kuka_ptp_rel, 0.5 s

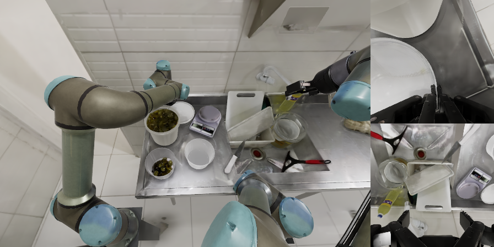R joints 44 -127 110 -96 -70 -42, 378 -392 428, 50 -1 -86, -1 100 -2, 88. L joints 63 -54 83 -119 -90 0, 677 138 55, -1 0 -100, 44 90 0, 4. Camera -50 52 828, 60 -2 -80, -3 -100 0

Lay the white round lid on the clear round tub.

L: PTP_REL {A1 -1.53, A2 -3.01, A3 -5.89, A4 8.88, A5 0.01, A6 -1.53}
L: GRIP(0.0)
